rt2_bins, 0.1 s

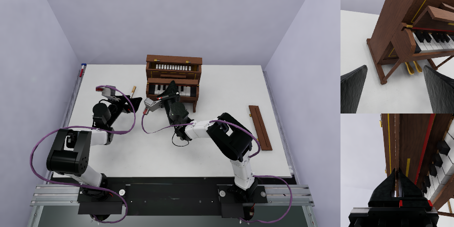R 443 7 227, 95 29 12, 13 -3 -99, 5. L 403 188 170, 88 -48 2, -44 -79 44, 81. Camera -159 19 971, 51 -1 -86, 1 -100 1

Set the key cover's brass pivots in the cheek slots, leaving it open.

0 128 128 127 128 128 128 255 128 128 128 128 128 128 32
